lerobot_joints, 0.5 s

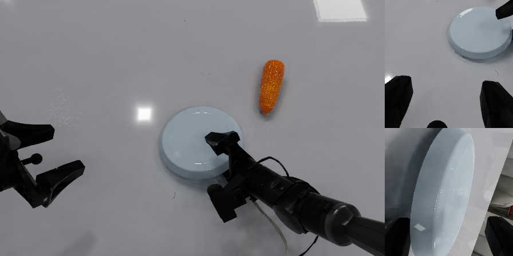R joints 37 104 -43 4 -20 -89, 331 -47 61, 65 50 -58, 44 37 82, 77. L joints 15 65 -38 -66 52 98, 284 229 216, 54 -63 -56, -75 -66 1, 68. Camera 82 19 694, 45 -1 -89, -2 -100 0
{"right_j1.pos": 37.4, "right_j2.pos": 104.3, "right_j3.pos": -42.7, "right_j4.pos": 3.7, "right_j5.pos": -19.7, "right_j6.pos": -89.5, "right_grip.pos": 100, "left_j1.pos": 15.2, "left_j2.pos": 65.1, "left_j3.pos": -38.1, "left_j4.pos": -66.4, "left_j5.pos": 52.4, "left_j6.pos": 97.8, "left_grip.pos": 89}

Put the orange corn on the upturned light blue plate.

{"right_j1.pos": 36.5, "right_j2.pos": 95.3, "right_j3.pos": -49.8, "right_j4.pos": 3.4, "right_j5.pos": 13.2, "right_j6.pos": -88.8, "right_grip.pos": 100, "left_j1.pos": 15.2, "left_j2.pos": 65.1, "left_j3.pos": -38.2, "left_j4.pos": -66.4, "left_j5.pos": 52.4, "left_j6.pos": 97.8, "left_grip.pos": 90}
